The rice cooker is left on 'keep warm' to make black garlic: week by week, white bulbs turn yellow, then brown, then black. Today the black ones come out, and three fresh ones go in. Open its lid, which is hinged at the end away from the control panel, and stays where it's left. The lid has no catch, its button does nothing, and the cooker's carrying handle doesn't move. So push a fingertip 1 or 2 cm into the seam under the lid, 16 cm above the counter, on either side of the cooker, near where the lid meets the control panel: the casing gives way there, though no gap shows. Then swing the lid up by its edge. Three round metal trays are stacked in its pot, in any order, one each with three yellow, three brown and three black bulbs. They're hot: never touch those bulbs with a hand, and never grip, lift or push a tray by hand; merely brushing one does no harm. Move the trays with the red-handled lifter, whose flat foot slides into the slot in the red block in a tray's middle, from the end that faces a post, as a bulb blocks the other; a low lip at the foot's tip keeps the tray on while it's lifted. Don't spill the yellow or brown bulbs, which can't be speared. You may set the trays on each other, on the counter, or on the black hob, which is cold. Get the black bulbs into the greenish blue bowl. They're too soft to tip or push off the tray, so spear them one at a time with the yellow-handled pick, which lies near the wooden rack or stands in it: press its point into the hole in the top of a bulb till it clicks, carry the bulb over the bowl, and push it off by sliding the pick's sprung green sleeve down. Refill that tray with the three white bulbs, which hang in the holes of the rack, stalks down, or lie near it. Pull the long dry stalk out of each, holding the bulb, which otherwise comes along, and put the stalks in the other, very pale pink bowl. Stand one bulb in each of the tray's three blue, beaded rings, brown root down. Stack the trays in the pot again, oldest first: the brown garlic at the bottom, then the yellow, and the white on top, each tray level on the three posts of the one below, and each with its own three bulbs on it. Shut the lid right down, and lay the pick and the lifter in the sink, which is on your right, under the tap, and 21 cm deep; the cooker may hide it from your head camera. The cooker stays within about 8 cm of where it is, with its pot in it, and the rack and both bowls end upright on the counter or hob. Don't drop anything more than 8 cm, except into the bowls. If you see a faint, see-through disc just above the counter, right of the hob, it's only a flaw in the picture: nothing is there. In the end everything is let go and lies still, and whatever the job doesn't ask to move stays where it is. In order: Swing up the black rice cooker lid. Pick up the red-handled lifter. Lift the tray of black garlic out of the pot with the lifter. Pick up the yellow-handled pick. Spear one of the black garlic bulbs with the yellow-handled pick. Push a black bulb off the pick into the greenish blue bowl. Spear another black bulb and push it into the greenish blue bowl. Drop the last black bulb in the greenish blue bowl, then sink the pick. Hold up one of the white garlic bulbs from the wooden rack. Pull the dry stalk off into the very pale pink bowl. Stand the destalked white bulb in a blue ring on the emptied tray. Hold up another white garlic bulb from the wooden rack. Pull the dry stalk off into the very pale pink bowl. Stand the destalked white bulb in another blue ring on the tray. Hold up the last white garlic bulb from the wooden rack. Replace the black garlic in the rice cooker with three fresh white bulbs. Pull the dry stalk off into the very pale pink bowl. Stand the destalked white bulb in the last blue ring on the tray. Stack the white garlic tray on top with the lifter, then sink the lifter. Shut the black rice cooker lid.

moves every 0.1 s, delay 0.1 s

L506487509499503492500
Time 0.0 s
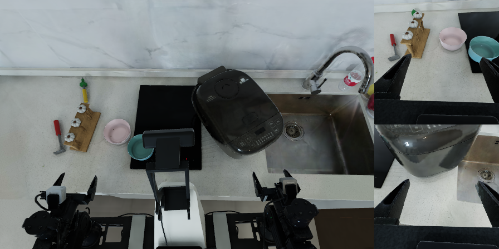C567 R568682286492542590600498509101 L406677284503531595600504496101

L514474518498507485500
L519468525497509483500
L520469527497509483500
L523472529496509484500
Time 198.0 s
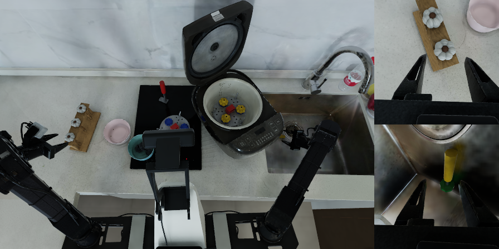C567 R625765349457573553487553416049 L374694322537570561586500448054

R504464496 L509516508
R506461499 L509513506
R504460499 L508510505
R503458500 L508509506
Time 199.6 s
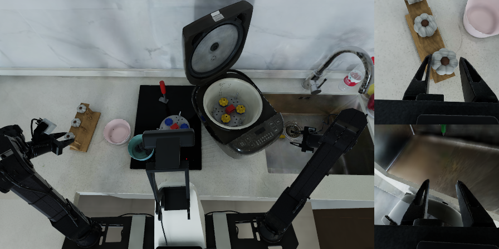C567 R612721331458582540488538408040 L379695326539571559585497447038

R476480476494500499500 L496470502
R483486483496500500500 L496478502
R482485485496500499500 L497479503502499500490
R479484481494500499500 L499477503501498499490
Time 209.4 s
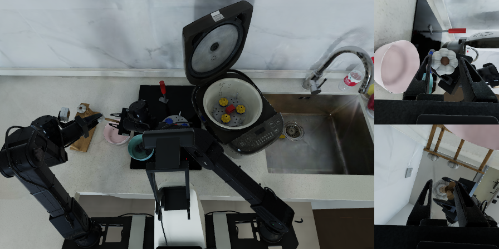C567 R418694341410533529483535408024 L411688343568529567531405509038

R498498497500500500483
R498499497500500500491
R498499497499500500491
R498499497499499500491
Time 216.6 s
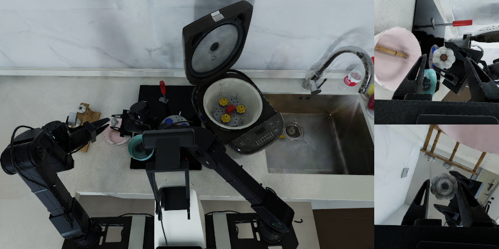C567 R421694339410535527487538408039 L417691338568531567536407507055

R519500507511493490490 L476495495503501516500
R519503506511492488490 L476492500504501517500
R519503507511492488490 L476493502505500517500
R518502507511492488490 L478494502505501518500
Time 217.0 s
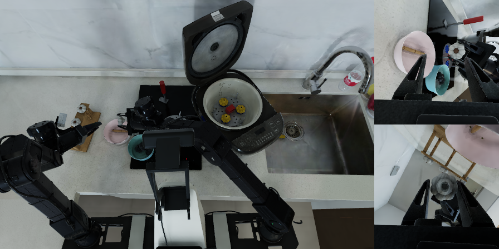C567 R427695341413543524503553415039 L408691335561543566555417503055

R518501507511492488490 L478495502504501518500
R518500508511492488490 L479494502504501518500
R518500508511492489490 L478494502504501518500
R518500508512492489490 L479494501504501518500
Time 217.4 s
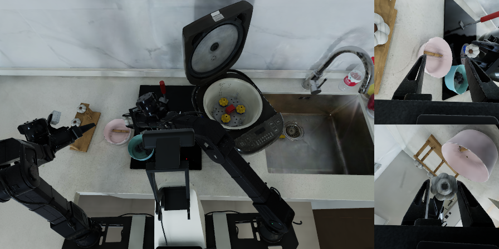C567 R433697342418554520524564427039 L400691334551555567575434498055

R518501507512492488490 L479494501504501518500
R518500507512492488490 L479495501505502518500
R518500507511492488490 L478494502505502518500
R518500507511493489490 L478495501504501518500
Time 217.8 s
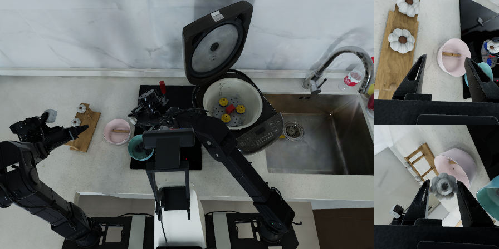C567 R439699343425563520544570444039 L392691334538563568589455492055

R518500508512492489490 L479494501504501518500
R518501507512492488490 L479494501505502518500
R518503506511492488490 L479495501505502518500
R518501506511492488490 L479495500504501518500
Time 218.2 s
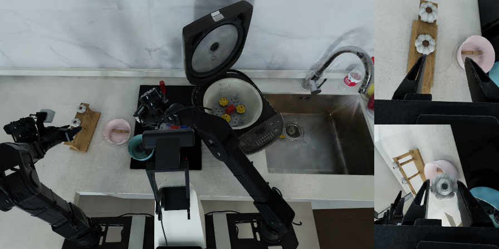C567 R445701345434571523562570463039 L384690334523568569597480488055

R519501506511492488490 L479495500504501518500
R518501506511492488490 L488496500503501511500
R519502506511492488490 L495497500502500503500
R519503505511492488490 L499497499
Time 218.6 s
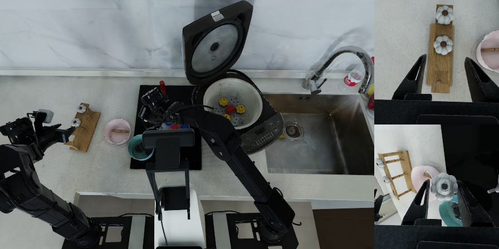C567 R451702347443577528576563484039 L378689334511569571599499486055

R519503505512492488490 L498498500
R518502505512492488490 L499498500
R518502505511492488490 L499497500
R518502505511492489490 L499498500
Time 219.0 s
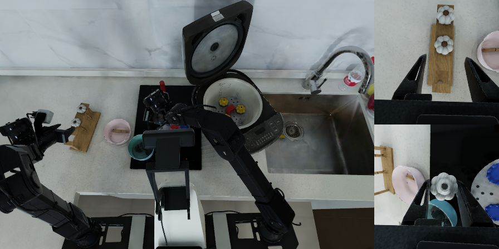C567 R458704348452580535587549505039 L378689334511569572599499486055

R518502506511492489490
R519503506511492488490
R518502505512492488490
R518503504512492488490
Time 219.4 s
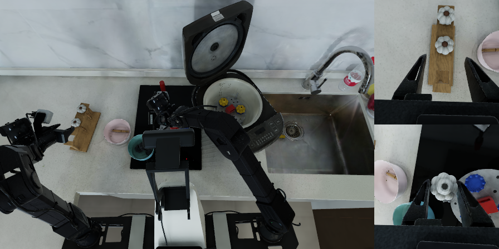C567 R464705350460581543592532524039 L378689333510569572599499486055

R518502504511492488490
R519503504511492488490
R519504505511492488490
R514507504508495492490
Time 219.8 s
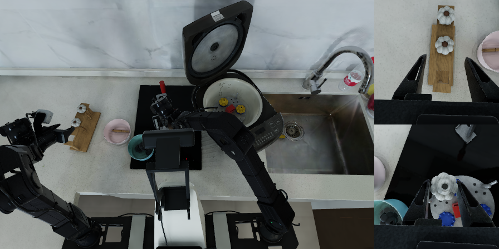C567 R470707352467578553591511540039 L378689333510569572599499486055

R509510503504498496490
R506510502
R505509502501499498490
R505509502
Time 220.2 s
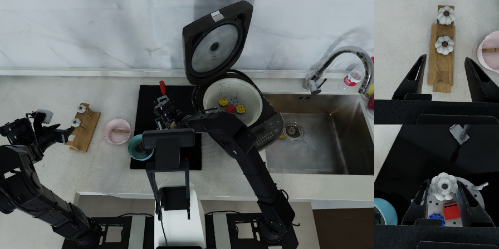C567 R472709352469577556590504544039 L378689333510569572599499486055

R505509502501499498490
R505508502
R504507501501500498490
R503505502
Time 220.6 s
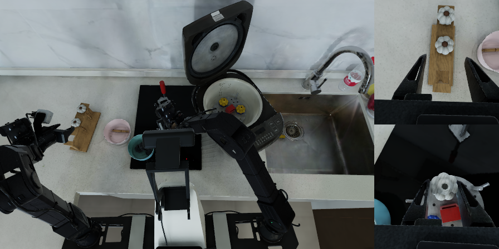C567 R473712353469576557589502546039 L378689333510569572599499486055

R503502502
R503501502
R502500502
R503500502
R503500502
R502500501
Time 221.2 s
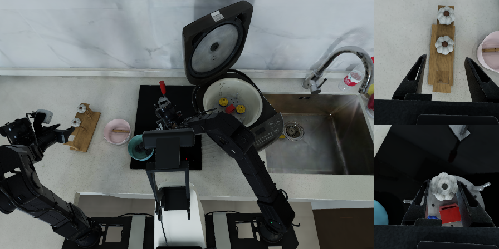C567 R474713353470576557589501546039 L378689333510569572599499486055

hold
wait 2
R498499498
R497499496500500501490
R497499497
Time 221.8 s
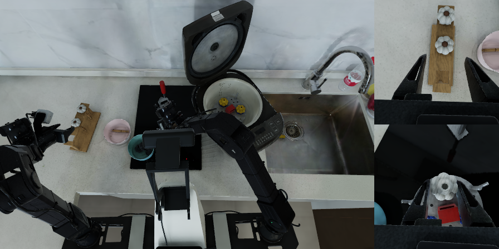C567 R474713353471576557589500545039 L378689333510569572599499486055

R497499497
R497498498
R497498498
R497498498
R498498499
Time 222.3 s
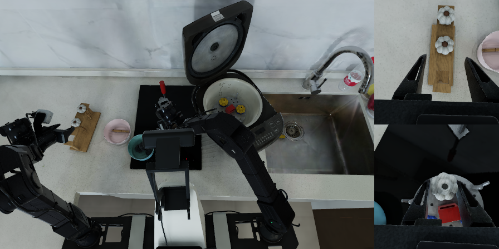C567 R474714352471576557589500545039 L378689333510569572599499486055

hold
hold
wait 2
R502508501 L504512508
R505516502 L509523515
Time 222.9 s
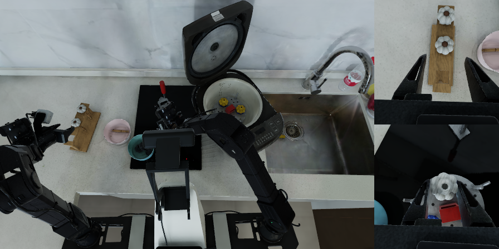C567 R474713352470576558589501545039 L377689334510568572599500486055

R505520501 L512530516498501498495
R506522501 L510528515498501498495
R503514500500499498514 L507521514
R503507501500500499514 L506517513
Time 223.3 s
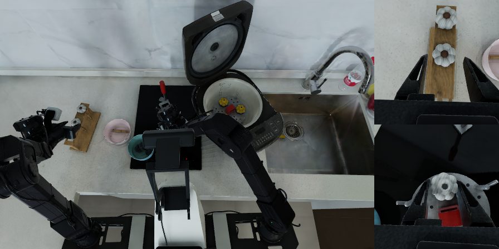C567 R474718352470576558589501545039 L380697341510568572599500487051

R503503501500500499512 L504510507499501500460
R503503501 L503505503499501500460
R503503501 L502501502500500500463
R502503502 L502500502500500500463
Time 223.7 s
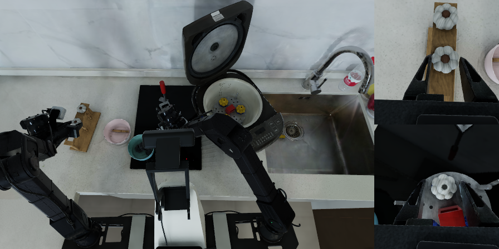C567 R474719352470576558589501545051 L380701343510569572599499486038

R502502502 L502501501500501500463
R502488496
R502473490500500500500
R500472491
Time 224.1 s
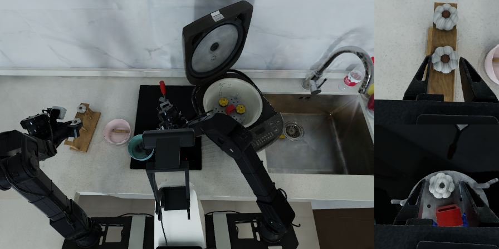C567 R476718352471577557589500546051 L380701343510569572599500487038

R492475493497504507488 L500485500
R489483492492507510488 L499470500
R490488493494504507493 L498471500
R488488496494505508500 L496468502503499502490
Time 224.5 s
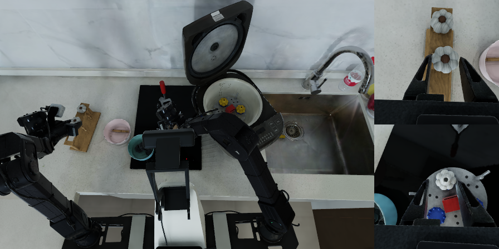C567 R474710349469578555591509539040 L381696343511570571599498485038

R486491496491508511500 L497466499
R488493497494505508500 L497469501
R487495496493506508500 L499469502502500498490
R485496494490509511500 L502470499499499495490
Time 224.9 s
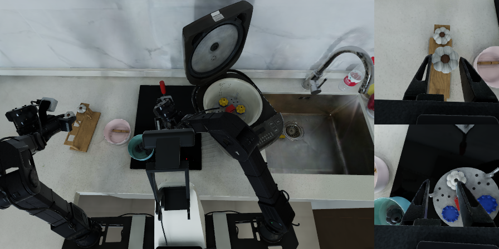C567 R471707348464579550593524529040 L381685343511569571599498486038

R482493494490509512500 L506480499498498490490
R482492495490509512500 L511492500498498485490
R482493494489509513500 L512505497496498482490
R483493494489509513500 L512508497496498482490
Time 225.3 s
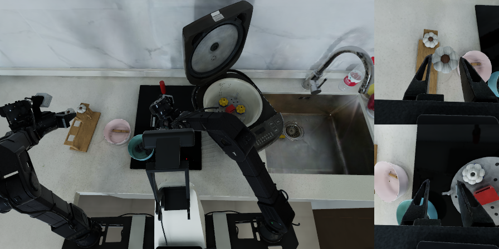C567 R465705346458580543590542510040 L386680343523568570597481487038

R483494494489509512500 L513507497496499482490
R482493494490509512500 L515508497495499482490
R482493494490509512500 L515509497495499482490
R483493494489509512500 L515509496495499482490
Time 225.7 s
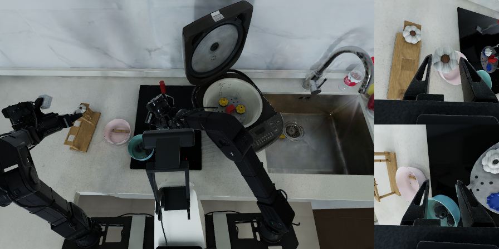C567 R459702345450578537581557489040 L392682343539563567589455490038

R483493494489509513500 L515509496495499482490
R483493494490509513500 L515509496495499482490
R483494494490509512500 L515509496495499482490
R482493494489509512500 L515509496495499482490
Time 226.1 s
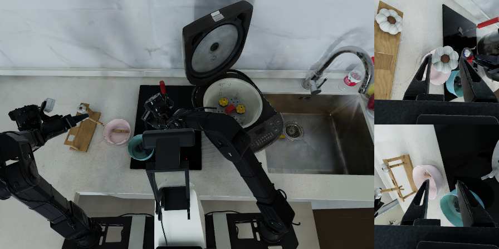C567 R454700343442575532568567468040 L398684342554554565574433495038

R482493494489509513500 L515508496496499482490
R482492495490509513500 L515508496496499482490
R483493494490509513500 L516509496496499482490
R483494493490509512500 L516510496496500482490
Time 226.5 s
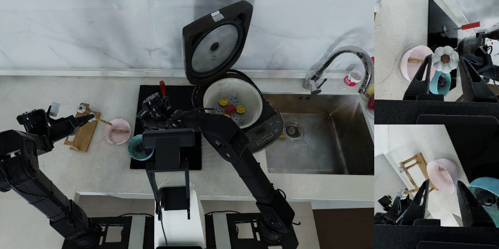C567 R448697342433568530549570449040 L404686342565541564553415500038

R483494492489509512500 L516510495496500482490
R483494492489509512500 L515510495495499482490
R483495493489509512500 L510507495498500490490
R483495493489509513500 L504505496
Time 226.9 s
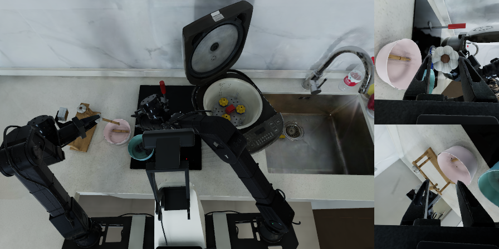C567 R442694340427561530528567432040 L410689341573527563530405505038

R483495492490509513500
R483495492490509512500
R483495492489509512500
R483495492489509512500
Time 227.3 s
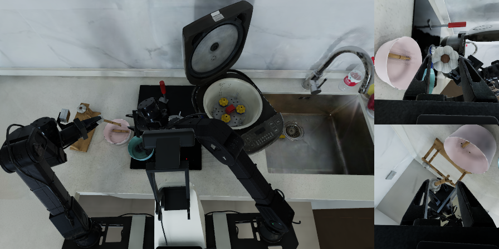C567 R436692338421552532506558419040 L410690341573526563530405505038

R485495493490508511500
R487496493492507509500
R489497494494506507500
R492499495497503504500
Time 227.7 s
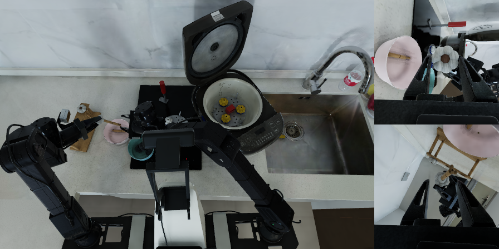C567 R431689337418545535488546412040 L411690341574526563529405505038

R493499495496502504500
R493498496495504505500
R491497495495504506500
R490496494495504507500
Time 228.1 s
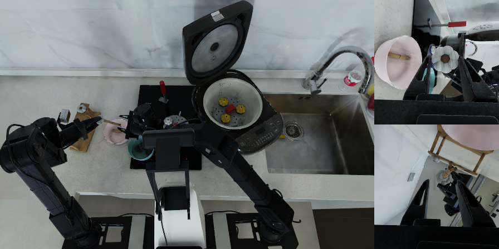C567 R429689336417542537480540410040 L411690341574526563529405505038

R493498495496503504500
R496500496
R497500497
R498499498
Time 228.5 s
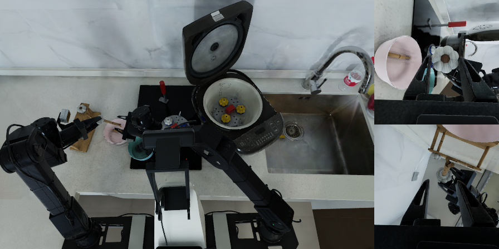C567 R428688336417540538476535410040 L411690341574526563529405505038

R498499497
R498499497
R498499498
hold
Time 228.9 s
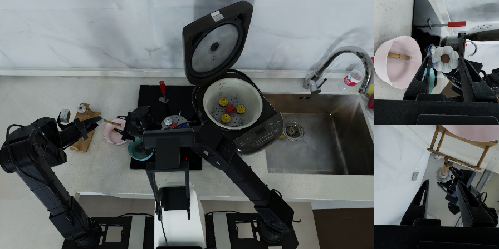C567 R427688335416540538476535409040 L411690341574526563529405505038

hold
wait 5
R490506506 L499495499
R481512513 L499490498
R485511511 L499492499
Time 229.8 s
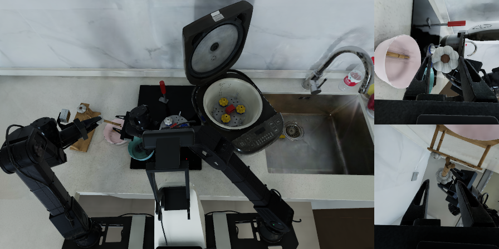C567 R424689336416540538476535409040 L411689340574526562529404505038

R487510509500500500490 L498496501
R486507511501500500490 L498500502
R490503511501501501494 L498500502
R497504506500501501468
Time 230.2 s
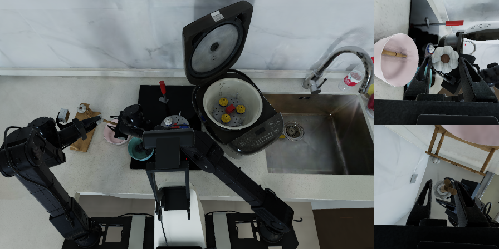C567 R418692339416540538476535409031 L411687340574526562529404505038

R502501504500500500469
R503499504501500500483
R502500503501500500491
R502500503500500500491
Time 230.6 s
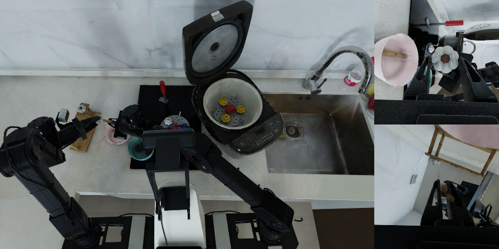C567 R418693339416540538475534409009 L411687340574525562529404505038

R502500502500500500491
R502501502 L494498500501498504490
R501500502 L489496501503496508490
R501499502 L489496502502496507490
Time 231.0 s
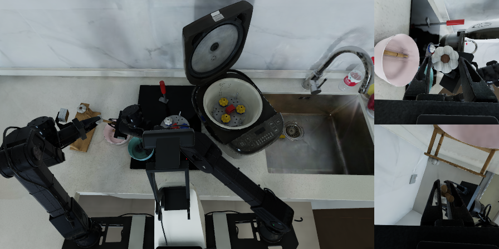C567 R418693339416539537476534409009 L410687340573527562532405504038

R501500502 L489496502501497503490
L493496500
R499499499 L493496501
L493496501
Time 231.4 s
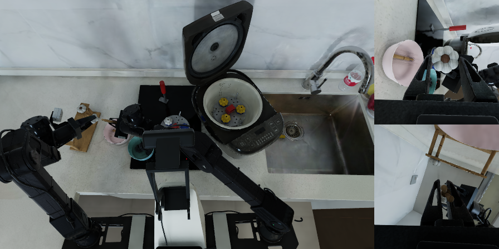C567 R418694340416540537476534409009 L406686340569530566536407504038

L493496501
L493496501
L495496501
L497497500
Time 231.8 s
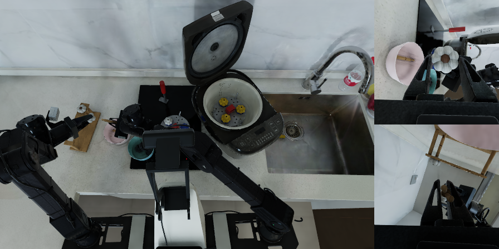C567 R418694340416540537476534409009 L403685341569530566536407504038

L500498499
hold
hold
hold
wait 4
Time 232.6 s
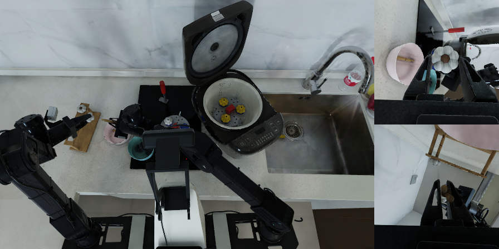C567 R418694340416540537476534409009 L403684341569530566536407504038

R500499500500500500540
R500500500500500500540
R500500500500500500534
R500500500500500500514
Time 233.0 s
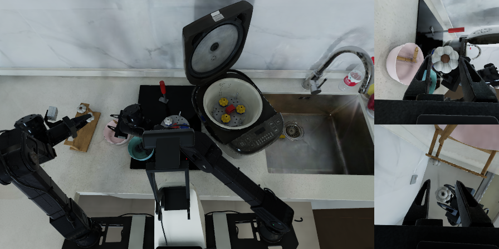C567 R418694340416540537476534409043 L403684341569530566536407504038

hold
hold
hold
hold
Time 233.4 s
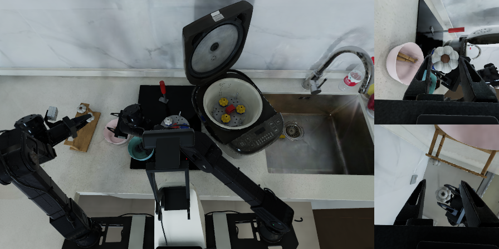C567 R418694340416540537476534409051 L403684341569530566536407504038

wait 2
L513508500499501498490
L525515499498502496490
L525516498498503496490
L521516497498502497490
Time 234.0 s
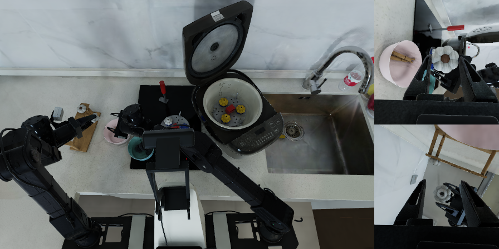C567 R418694340416540537476534409051 L408687341571528564534406503038

L519513499
L519513498498501498490
L516511498498501498490
L510508498
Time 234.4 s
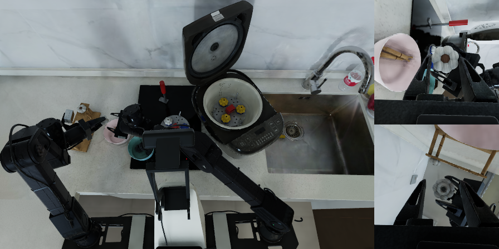C567 R418694340416540537476534409051 L415691341573527563531405504038

L508504498
L507501498
L508500497
L508499497
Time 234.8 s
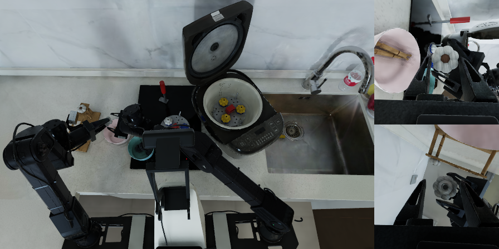C567 R418694340416540537476534409051 L418692340573527563531405505038

L508497497500501499490
L508497497
R500500500500500500460 L505499499
R500500500500500500460 L503500499
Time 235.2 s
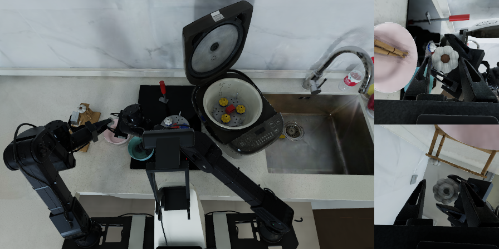C567 R418694340416540537476534409045 L420691339573527563531405505038

R500500501500501500462 L503500499
R500500500500501500462 L503500499
R500500501500501500462 L503500499
L503500499
